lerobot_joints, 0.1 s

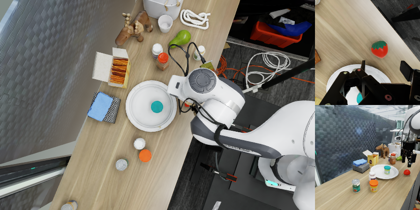R joints -13 -1 0 -144 -1 143 -59, 450 -100 88, -1 -1 -100, -74 67 0, 73. Camera 502 80 1040, 6 -12 -99, -93 -38 -1
{"j1.pos": -12.5, "j2.pos": -1.2, "j3.pos": 0.4, "j4.pos": -143.9, "j5.pos": -1.3, "j6.pos": 143.0, "j7.pos": -59.4, "grip.pos": 83}

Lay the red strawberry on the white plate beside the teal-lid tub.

{"j1.pos": -12.9, "j2.pos": -2.4, "j3.pos": -0.3, "j4.pos": -146.1, "j5.pos": 0.3, "j6.pos": 144.7, "j7.pos": -63.2, "grip.pos": 82}
